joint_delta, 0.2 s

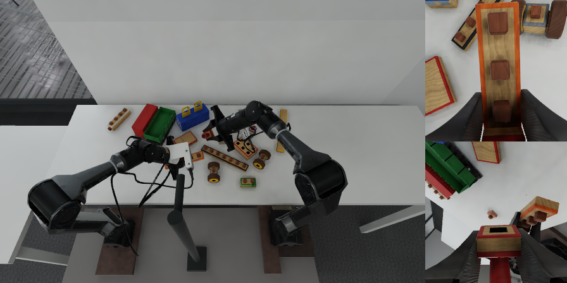R joints 26 89 -72 40 55 63, 288 -28 223, 15 67 -73, -78 -37 -50, 31. L joints -36 77 -46 -19 33 55, 237 75 121, 32 -42 -85, -94 -22 -24, 31. Camera -175 -37 889, 54 0 -84, 0 -100 0

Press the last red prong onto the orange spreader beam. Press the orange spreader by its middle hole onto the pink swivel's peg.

R540485541585472534469 L493488479473445537469
